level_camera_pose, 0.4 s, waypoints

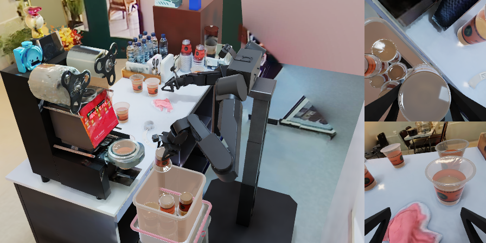R -106 1024 1877, -93 36 7, 16 22 96, 99. L -95 1020 1232, -54 84 2, -36 -25 90, 62. Camera 1118, 0 56 83, 100 0 0
R473756719407536507516522596099 L476755558446584502464475590062

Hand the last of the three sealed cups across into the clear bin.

R473759727407534515519507598100 L478760549451586487462492592021
